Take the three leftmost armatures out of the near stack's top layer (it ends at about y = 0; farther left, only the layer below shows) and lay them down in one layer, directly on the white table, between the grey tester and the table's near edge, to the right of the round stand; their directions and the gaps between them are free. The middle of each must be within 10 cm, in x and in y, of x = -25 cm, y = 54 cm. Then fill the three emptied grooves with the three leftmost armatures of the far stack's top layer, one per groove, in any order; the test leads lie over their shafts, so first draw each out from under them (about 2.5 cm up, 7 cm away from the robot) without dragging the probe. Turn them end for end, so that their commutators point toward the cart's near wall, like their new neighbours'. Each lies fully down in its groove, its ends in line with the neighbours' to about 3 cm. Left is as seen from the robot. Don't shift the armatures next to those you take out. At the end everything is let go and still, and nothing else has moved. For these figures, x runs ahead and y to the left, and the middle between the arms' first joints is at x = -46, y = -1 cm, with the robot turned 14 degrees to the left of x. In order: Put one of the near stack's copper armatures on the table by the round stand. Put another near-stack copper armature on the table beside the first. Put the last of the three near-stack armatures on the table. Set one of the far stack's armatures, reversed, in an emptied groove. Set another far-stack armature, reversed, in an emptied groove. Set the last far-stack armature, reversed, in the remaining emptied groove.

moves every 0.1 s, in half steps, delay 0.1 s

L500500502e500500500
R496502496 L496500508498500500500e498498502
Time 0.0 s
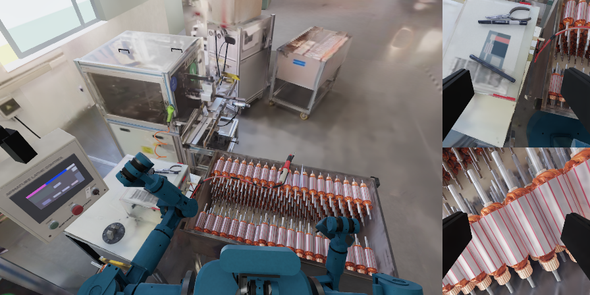C546 R620785371501596528571519432073e600772310 L420705399503583556600499497072e457704366

R496502496 L495500514494500502500e498496502
R496500498 L493500520492500502500e500492502
L493500526492502502500e500490502
L496500532490504504500e500488502
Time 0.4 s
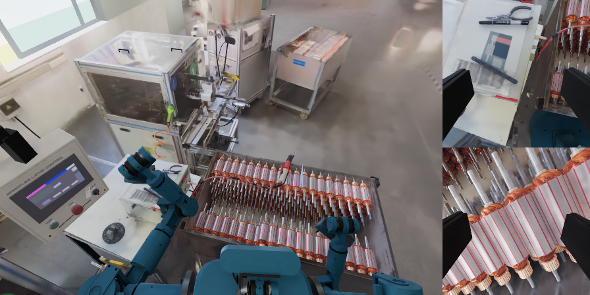C546 R620785371500596528571519432073e600772310 L419705403501585552600501496072e457702367

L496500538486504507500e500486502
L498502542486504507500e500482504
L500502548486506507500e500480502
L505504554484508509500e500478504
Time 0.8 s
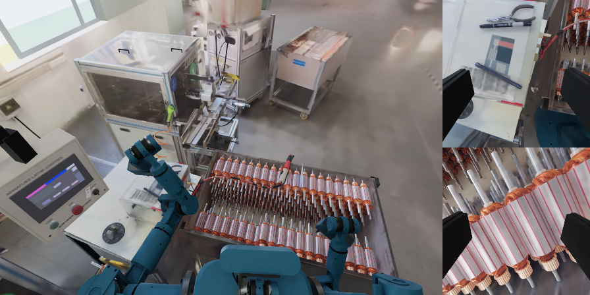C546 R620785371500596528571519432073e600772310 L419704412498590543599507492072e458698367

L509508558484510511500e500478502
L515512559484512511500e502476502
L523514563484514511500e502474502
L529516565484516511500e502472502
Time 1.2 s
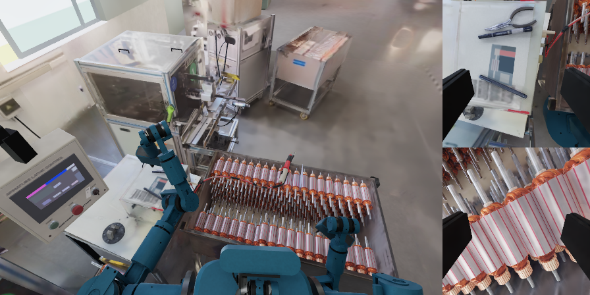C546 R620785371500596528571519432073e600772310 L422706424493594534598513483072e459694367

L537520564487518513500e502472502
L545522562489520513500e502474500
L553526560489522513500e502472500
L563530557488522511500e500470500
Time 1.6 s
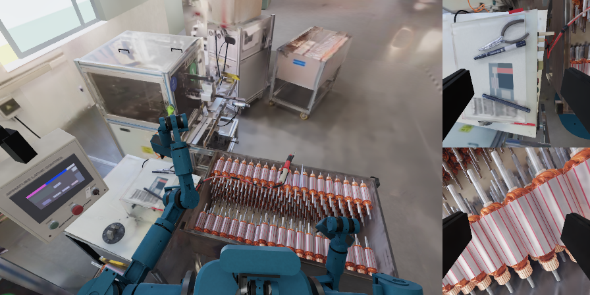C546 R620785371500596528571519432073e600772310 L432710439487596526591522466072e460687367

L573534553490524510500e500470500
L578536544492528510500e502472498
L586538536492528508500e502472498
L591540528494528506500e500470498
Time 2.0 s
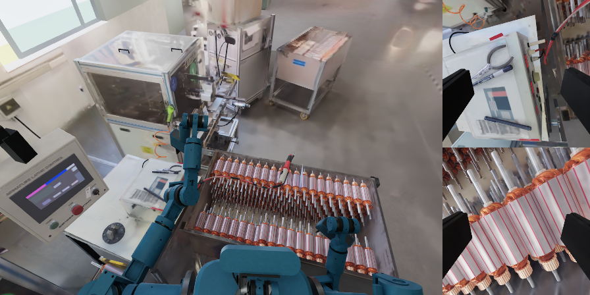C546 R620785371500596528571519432073e600772310 L446717448483596523582526449072e460681367

L595540518494530506500e502474498
L599542509494530506500e498472498
L598540501496528504500e498472498
L598540489496528502500e500476498
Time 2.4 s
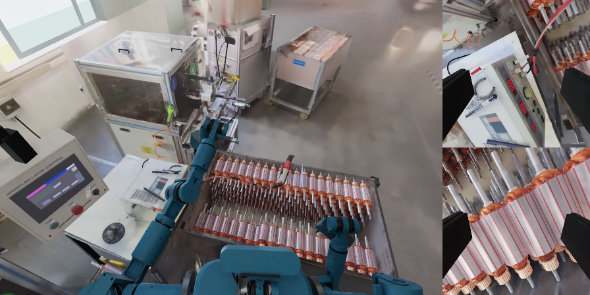C546 R620785371500596528571519432073e600772310 L469726452483596524565529430072e461675366

L597540481494528500500e500478498
L593538476494528500500e498476498
L573532473496524502500e504484496
L575532468496522500500e502486496
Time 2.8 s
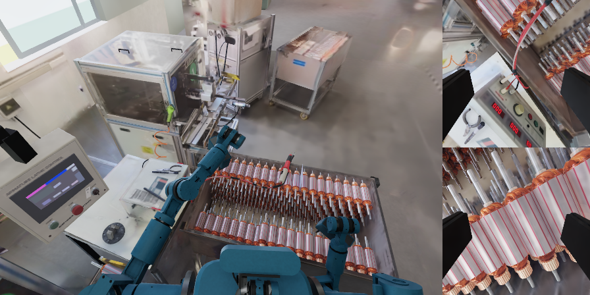C546 R620785371500596528571519432073e600772310 L489733447486596525549528417072e461670365

L568530465496520500500e498484498
L555524467498516500500e488484503
L547520470498514498500e478484509
L539516474498512496500e488490505
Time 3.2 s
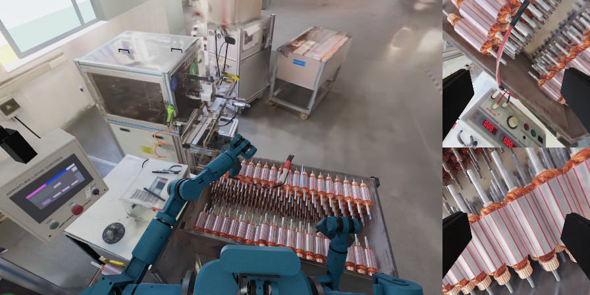C546 R620785371500596528571519432073e600772310 L501738441489596525537527411072e463668363

L525514481498508498500e494494502
L513508487e500498500
L506504496e500500500
L500502500
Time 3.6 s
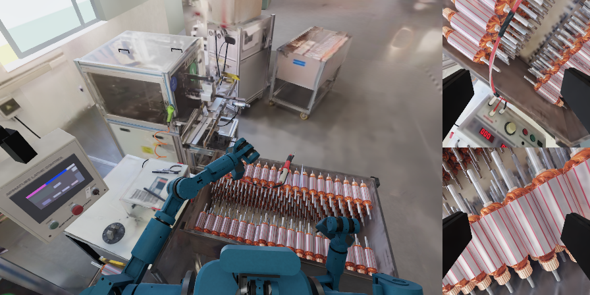C546 R620785371500596528571519432073e600772310 L505739438491596525533527409072e462666364

hold
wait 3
L500504504502500500500e496500502
L501508514508502502500e492498504
L505514528516506505500e490498504
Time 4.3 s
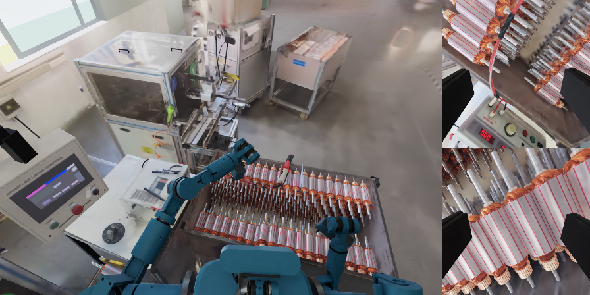C546 R620785371500596528571519432073e600772310 L506741439491596528532529410072e461666364

L514522537522512505500e488498507
L526526537526518503500e480496509
L539530530528526501500e474494511
L559534513526532497500e476494511
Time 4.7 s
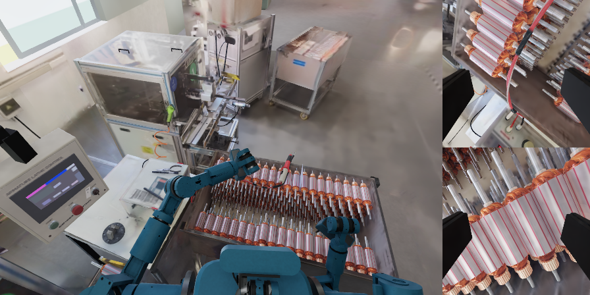C546 R620785371500596528571519432073e600772310 L511745446493589544522544413072e459666366

L574540489522538493500e476496511
L584546460516542489500e474496511
L589550432507544486500e476496511
L584550410501544484500e478496509
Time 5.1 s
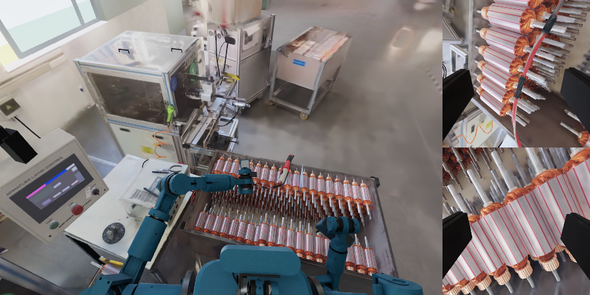C546 R620785371500596528571519432073e600772310 L531755439518581555498557418072e453665368

L571548397495540486500e480496509
L555540395491536488500e484498507
L536530412492526490500e486498505
L518518447494514496500e492500502
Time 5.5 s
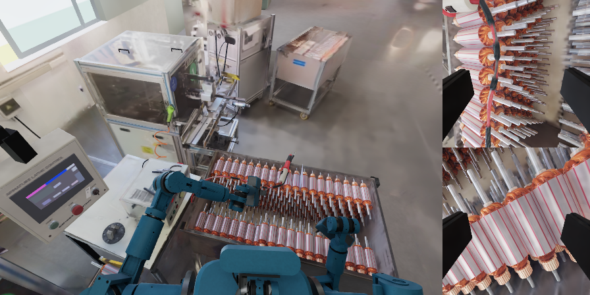C546 R620785371500596528571519432073e600772310 L542763420538581545483554418072e450665369

L505506480498506500500e498500500
L502500496
hold
hold
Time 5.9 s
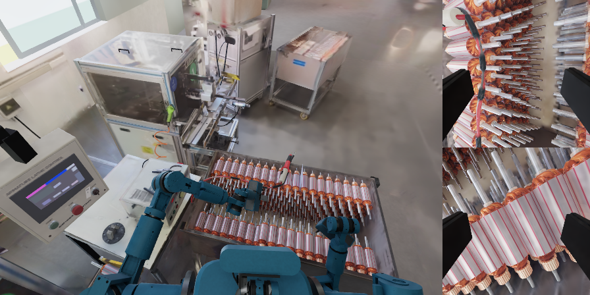C546 R620785371500596528571519432073e600772310 L544764415540581543480553418072e450665370

hold
L504500502500504498500e500502500
L516502505506512498500e502506500
L528502509512522497500e506510500
L540506506516536499500e508512500
L546510500520546499500e512514499
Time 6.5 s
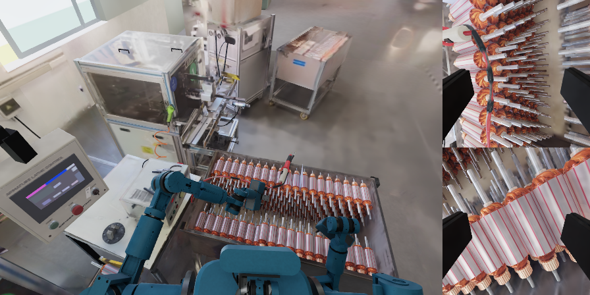C546 R620785371500596528571519432073e600772310 L550764417549577541468560427072e450666370

L545518488522554501500e512516499
L537530472522562507500e514520499
L526544455520566509500e514522499
L509556442517568511500e514522499
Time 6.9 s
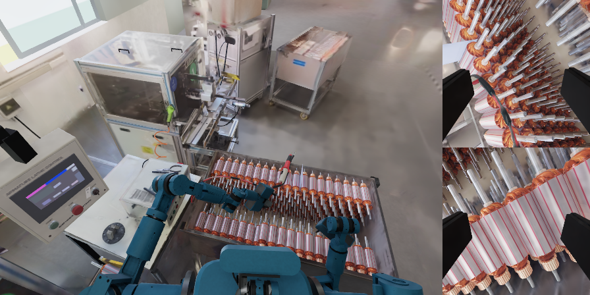C546 R620785371500596528571519432073e600772310 L558769412562573529442567454072e453669369

L489568432515568517500e514520497
L465576430513566521500e512520497
L451574430509562522500e510520498
L441568439505554520500e510518498
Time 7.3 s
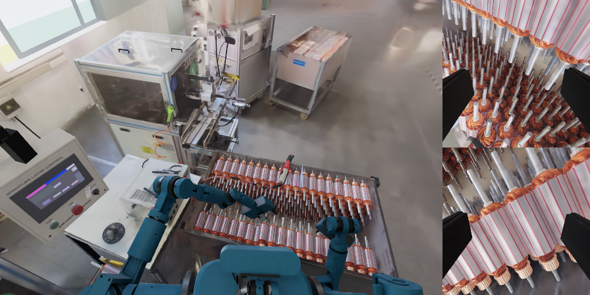C546 R620785371500596528571519432073e600772310 L552785395559581502419559502072e456674369

L442558451501544518500e508514498
L450542464501532516500e506512498
L469524481500518510500e504506500
L488510493500506504500e502502500
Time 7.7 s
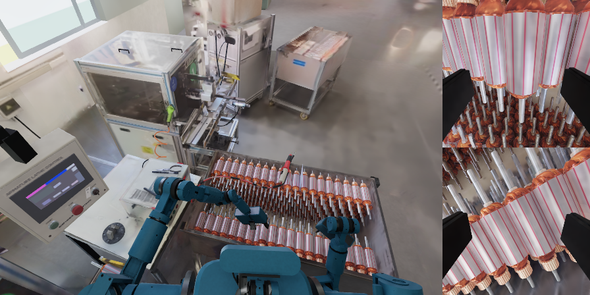C546 R620785371500596528571519432073e600772310 L543794387549586490416550522072e457676369

hold
hold
hold
hold
L506510500500500500485
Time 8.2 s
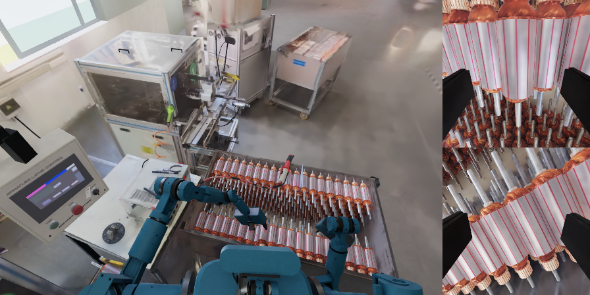C546 R620785371500596528571519432073e600772310 L542794387548587489416549523072e457677369

L512520497500500500485
L512522495500500500493
L512522495
L512524495e498536500
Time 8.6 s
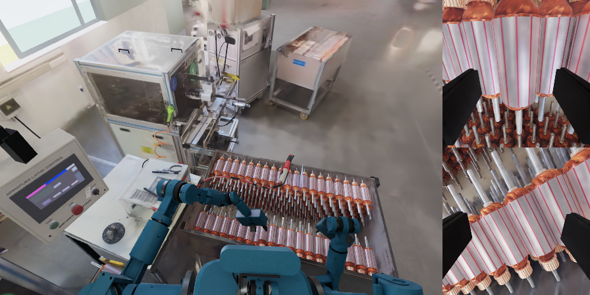C546 R620785371500596528571519432073e600772310 L544798386548587489416549524059e459680368

L508518496498502500500e492530504
L508514496
L508518498
L508516498
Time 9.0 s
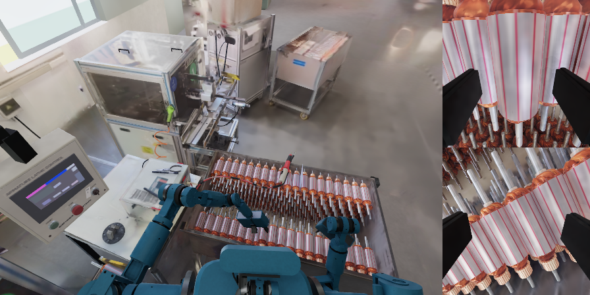C546 R620785371500596528571519432073e600772310 L546802386548587488416550524059e459686368

L508514498
L506512498
L504510498e492516502
L504506498e488516505
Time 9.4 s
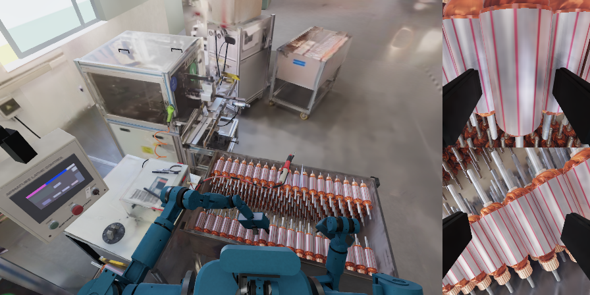C546 R620785371500596528571519432073e600772310 L547805385548587488416549524059e460689367

L504504498
L502502500500500498460
L500500500500500500460
L498500500500500500460
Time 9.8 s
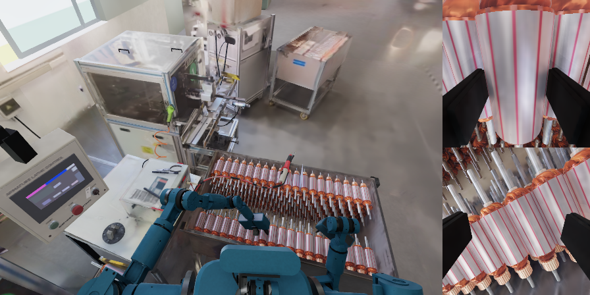C546 R620785371500596528571519432073e600772310 L548805385548587488416550523047e459691367

L500502500500500500460
L500502500500500500460
L488478505
L478454511
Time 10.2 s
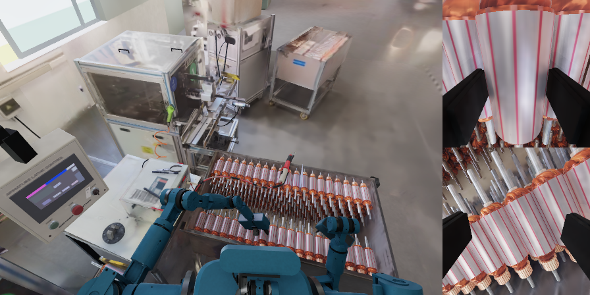C546 R620785371500596528571519432073e600772310 L546805384548587487416549524047e458688368

L475422515
L475398515
L472390511500496502490
L470390509500494504490
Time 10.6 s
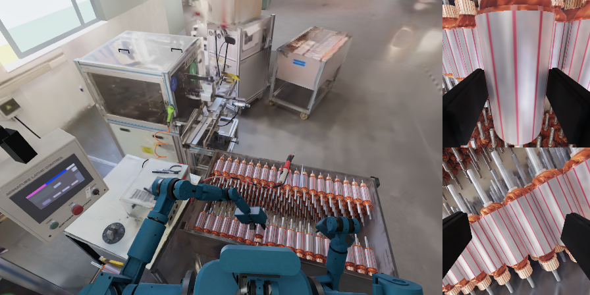C546 R620785371500596528571519432073e600772310 L541789386547587487416549524047e453674370

L460394498499492512490
L449398490499488520490
L441404483497484526490
L437410477497480528490e509388444
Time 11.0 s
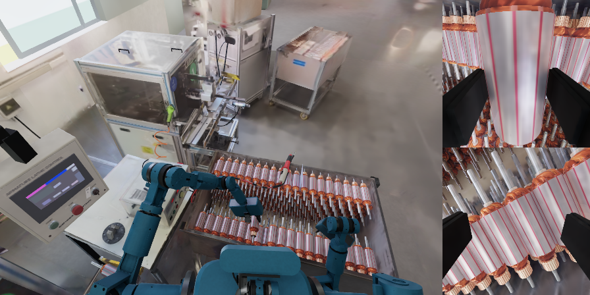C546 R620785371500596528571519432073e600772310 L530765384536593489408537513047e452648363

L445426481499484524490e504416452
L457438484499488520490
L478466493498492510490
L496488502
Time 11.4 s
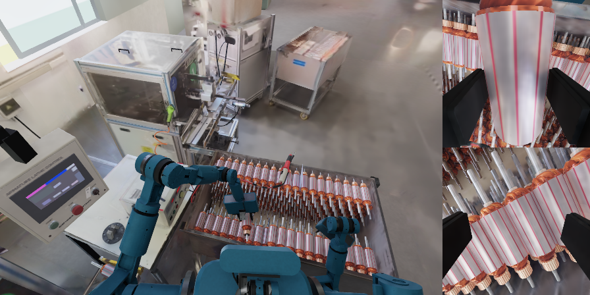C546 R620785371500596528571519432073e600772310 L521754380523597490403523504047e454633355

hold
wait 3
L478508501500496506490e496498500
L414528500497490518490e484490503
L337546492493480530490e466482506
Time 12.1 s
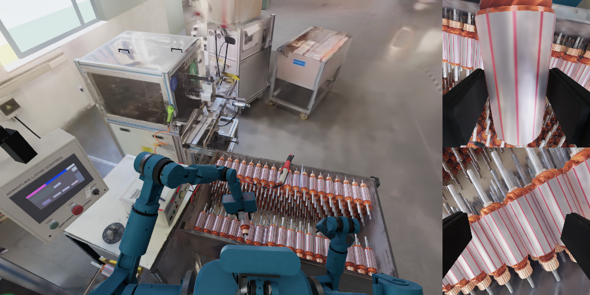C546 R620785371500596528571519432073e600772310 L516755380520598490402520501047e453632354

L277550476492472542490e450474506
L245542450488468547490e442472507
L246528420486468545490e436470505
L267510399484470541490e436472503
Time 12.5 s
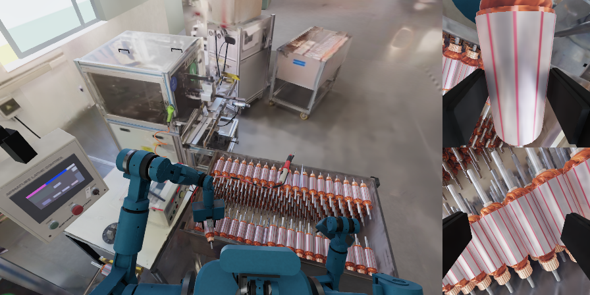C546 R620785371500596528571519432073e600772310 L468764373491598485403488480047e444627356

L309496393484474535490e442478501
L363490406487480525490e454482500
L425490439493490512490e472488499
L471494475498496504490e488494499
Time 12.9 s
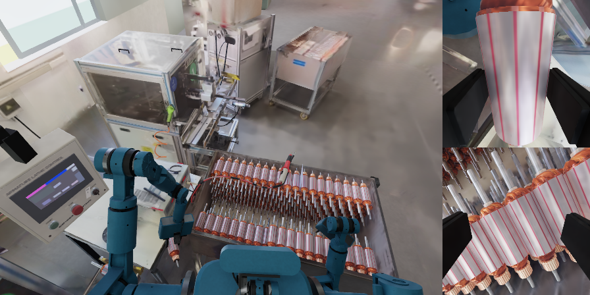C546 R620785371500596528571519432073e600772310 L431764351473592471413464467047e433623356

L494500494
hold
hold
hold
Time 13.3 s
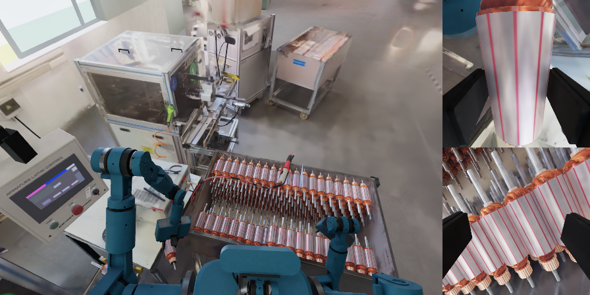C546 R620785371500596528571519432073e600772310 L431764351473592472413464466047e432623356

L492502502e500504502
L474512511502502506490e498510508
L451524520506504510490e495520518
L431532527509508512490e489528525
L413538532509510514490e487534529
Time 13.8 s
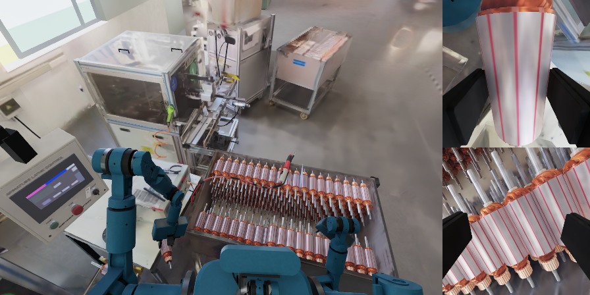C546 R620785371500596528571519432073e600772310 L424767354468592476414461467047e431625359

L403546533509512514490e488542533
L397548529509512514490e486548535
L399548525507514514490e484550535
L403546519505516512490e484552533
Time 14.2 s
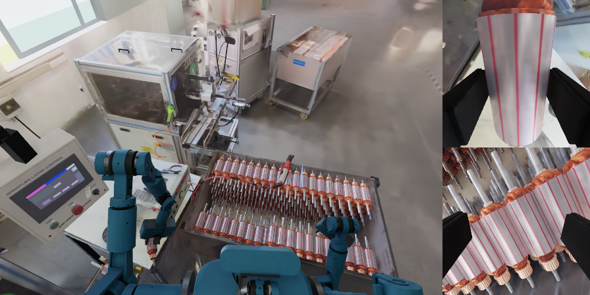C546 R620785371500596528571519432073e600772310 L401778362456589487415454473047e428635366

L410544512502516508490e483550529
L418542504498514506490e483548527
L430536497498512504490e485544523
L444530495498510502490e487536517
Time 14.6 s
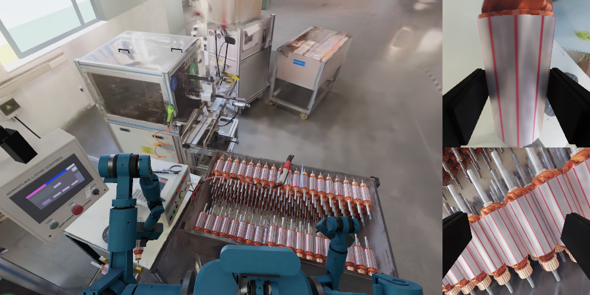C546 R620785371500596528571519432073e600772310 L385786364451587492415451481047e425644371

L460522492496508500490e491528512
L478512493498506500490e494516506
L490504496e498506502
hold
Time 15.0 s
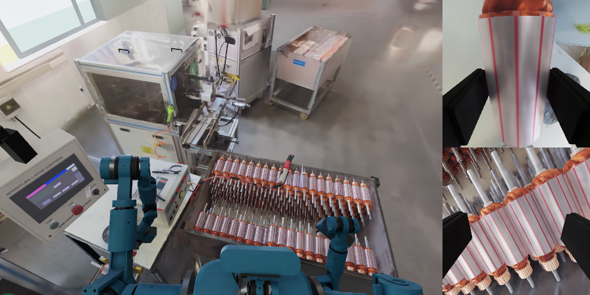C546 R620785371500596528571519432073e600772310 L378789363451587494414450486047e423649373

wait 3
L500502500
L500504500
L500504500
L500504500
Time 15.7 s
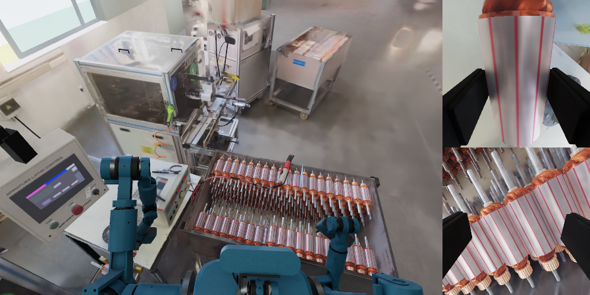C546 R620785371500596528571519432073e600772310 L378790363451587494414450487047e423649374

L500504502
L500506500e490504502
L500506500
L500504500
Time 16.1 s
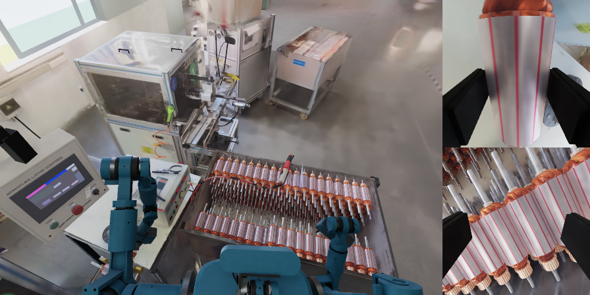C546 R620785371500596528571519432073e600772310 L378791363451587494414450487047e422650374

L500504500
L500504500
L500504500
L500504500
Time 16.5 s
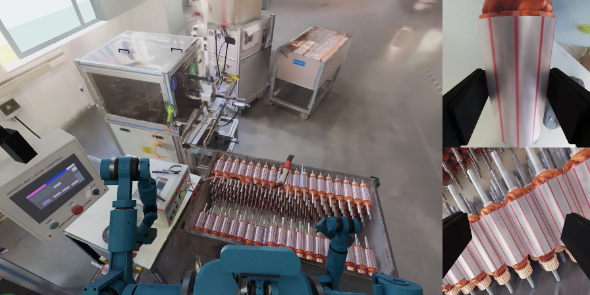C546 R620785371500596528571519432073e600772310 L378792363451587494414450487047e422651374

L500504502
L500506502
L500506500
hold
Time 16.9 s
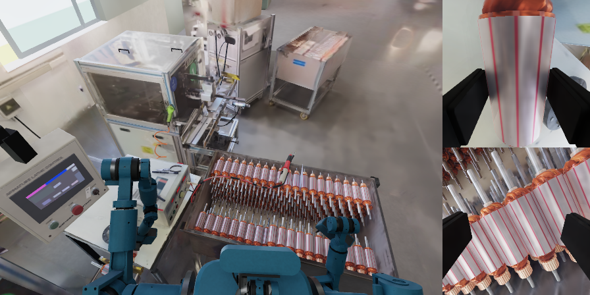C546 R620785371500596528571519432073e600772310 L378793363451587494414450487047e422652374

L500502500e490502500
L500504500e488504503
L502506500
L500504500
